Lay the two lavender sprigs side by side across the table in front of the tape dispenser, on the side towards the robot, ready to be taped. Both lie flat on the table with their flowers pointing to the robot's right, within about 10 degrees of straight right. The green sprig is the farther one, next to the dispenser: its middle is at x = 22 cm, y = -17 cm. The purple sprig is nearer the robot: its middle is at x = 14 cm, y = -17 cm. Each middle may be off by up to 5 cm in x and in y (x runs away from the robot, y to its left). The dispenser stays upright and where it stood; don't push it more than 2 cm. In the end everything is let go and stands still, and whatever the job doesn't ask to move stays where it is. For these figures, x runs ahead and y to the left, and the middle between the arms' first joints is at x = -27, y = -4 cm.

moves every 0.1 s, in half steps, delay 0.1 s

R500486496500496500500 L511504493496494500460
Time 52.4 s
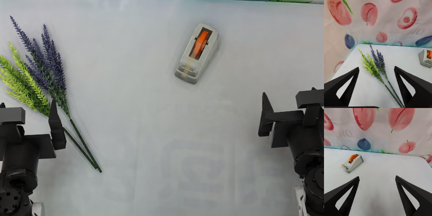C572 R558719330492540591600500509089e567704172 L439714323494535593600501506089e456704164

R491472489500490502500 L523510486492486497460
R491454483500486502500 L540516477486478493460
R493446479500484502500 L550522472483474491464e567488491
R494440475500482500500 L542522475486478493480e539490491
R494434473500480500500 L531516482490488495494
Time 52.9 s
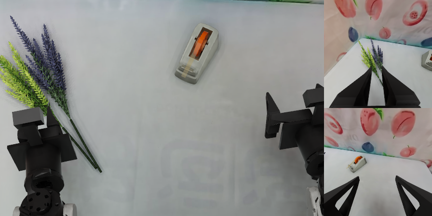C572 R558711328484540590598499518089e573703171 L447716319482543588598499521021e466702163

R494432473500480500500 L511516485492488497500
R492436473500480500500 L517514485492488497500e506498496
R492448477500482502500 L525514488492490495500e494500498
R491456479500486502500 L523516490492494497500
R493476487500492502500e524492498 L502510494496496502500e482502501
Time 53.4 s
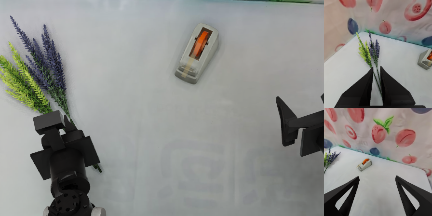C572 R559696323471540587595498532089e585700171 L453719316475549584595497530017e468701162

R491482489500494502500e522492498 L510512495496496500500e482502501
R491490491e512496499 L512510497e472504500
R493488491500494502500 L511512493496494500500
R491490491e506498498 L508510497e480504503
R492494493e502498498 L506508500e466506506
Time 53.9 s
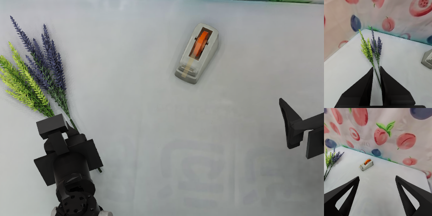C572 R559692321468540586593498536089e589699171 L453721313470552580594499535017e465702162

R490498495e498500498 L504504504e453508507
R490498495 L502508498498496500500
R490498495e500500500 L506508498e486504505
R494498498e500500500 L508508499e473504506
L514510499496498500500
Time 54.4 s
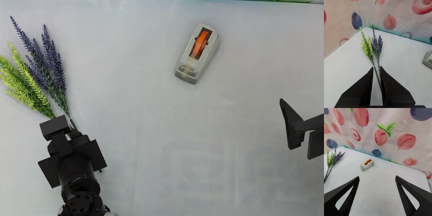C572 R558692321467540585593499537089e590699171 L455722313470553579593498537017e459703163

Re502500500 L504510498e487504507
Re502500500 L502508498e477504506
Re502500500 L504504502e463504507
L508518501498496500500
Re504500500 L508516501e489504509
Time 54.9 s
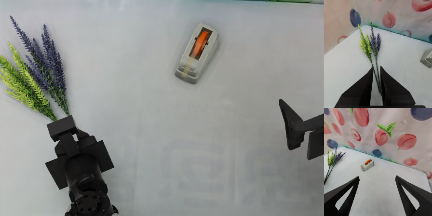C572 R558692321467540585593499537089e590699170 L457723312468554578592499538017e453704164

Re502500500 L506512500e477504510
L516518501496498498500
L501546514494492500500
L494576526492488497500
L494568530494490498500
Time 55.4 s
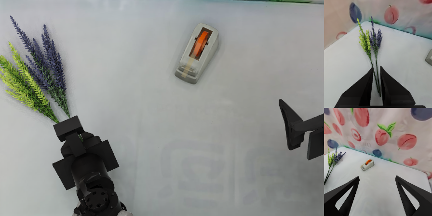C572 R558692321466540585593499537089e590698171 L458730313465557574591500542017e452705167

L492544527498494498500
L495518516e523504512
Re510496501 L498508506e520500503
Re512496501 L506504500
L506504500
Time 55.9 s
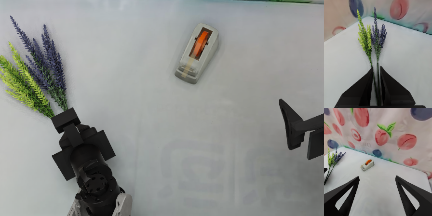C572 R558691321466540585593499537089e591698171 L455737318462558572588500547017e456707172

L504504500
L504504500
L504504498
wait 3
L497512508
L493522518500498500500
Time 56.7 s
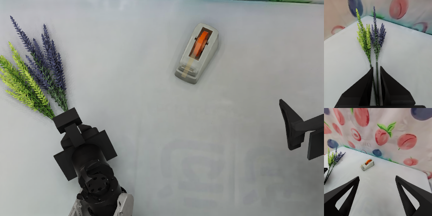C572 R558692321466540585593499537089e592698171 L456738318462558572588500547017e457707173

L486536525e534506523
L485538535502496500500e538508531
L486534529
L496530526
L489522517
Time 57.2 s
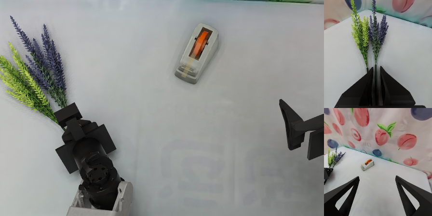C572 R558692321466540585593499537089e592698171 L454747323461559571588500548017e462708177

L489516513
L491512507500500500482
L494512502498500500482
L496512500498502500494e506500500
L490512497
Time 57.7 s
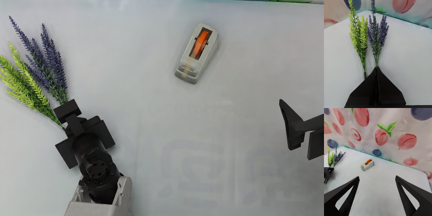C572 R558692321466540585593499537089e592698171 L453749326461557572587499549002e462709179

L498470496504502502500
L502428496510500507500
L510406499513502509499
Re502500500 L508444497508502505499e489498491
L508456495506500504499e491498491
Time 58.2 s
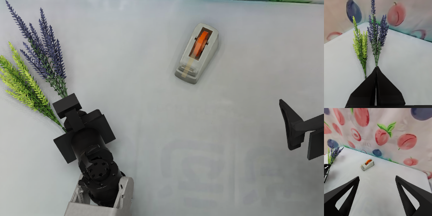C572 R558692321466540585593499537089e592698171 L455736327461551576588498547001e462709178

L500476494
L496484496
L498496498
hold
hold
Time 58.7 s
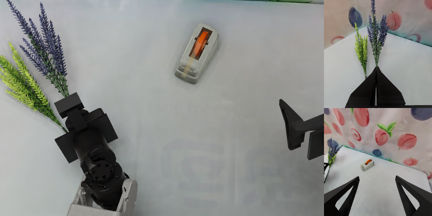C572 R558692321466540585593499537089e592698171 L456732326460550577588499547001e460708177

hold
L508500497502510502499
L520500495506520502499
L534500494508532505499
L539502491510538505499e430490473
L543502491512544505499e420488476
L545502489510544505499
